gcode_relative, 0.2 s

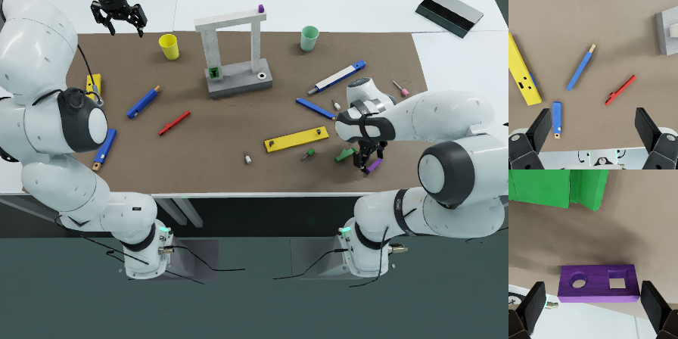R 228 -441 25, -44 -34 -83, 62 -79 0, 87. L 553 404 335, -2 2 -100, -9 -100 -2, 88. Camera -226 3 1034, 40 0 -92, -1 -100 0

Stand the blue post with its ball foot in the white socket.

T1 G91 G1 X-0.4 Y0.0 Z0.2 A0.0 B0.0 C0.0 S87.9
